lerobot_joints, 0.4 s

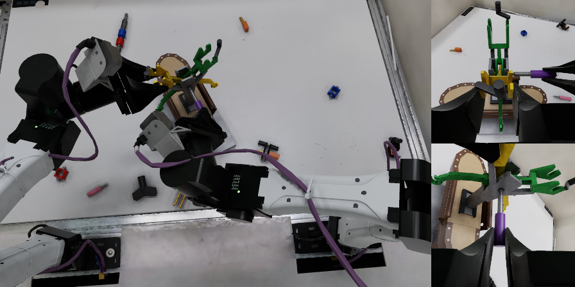R joints 74 85 52 9 61 -23, 248 -8 207, 96 18 -20, 26 -67 69, 14. L joints -18 73 44 24 49 4, 308 68 249, 37 -93 -6, -93 -37 -1, 35. Camera -30 -28 804, 33 -1 -94, -7 -100 -1
{"right_j1.pos": 73.8, "right_j2.pos": 85.3, "right_j3.pos": 52.2, "right_j4.pos": 8.9, "right_j5.pos": 61.4, "right_j6.pos": -23.3, "right_grip.pos": 16, "left_j1.pos": -18.1, "left_j2.pos": 73.2, "left_j3.pos": 43.8, "left_j4.pos": 23.7, "left_j5.pos": 49.5, "left_j6.pos": 4.4, "left_grip.pos": 40}

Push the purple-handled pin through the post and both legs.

{"right_j1.pos": 73.5, "right_j2.pos": 85.8, "right_j3.pos": 53.2, "right_j4.pos": 8.4, "right_j5.pos": 60.8, "right_j6.pos": -23.7, "right_grip.pos": 0, "left_j1.pos": -18.1, "left_j2.pos": 73.2, "left_j3.pos": 43.8, "left_j4.pos": 23.7, "left_j5.pos": 49.7, "left_j6.pos": 4.4, "left_grip.pos": 0}
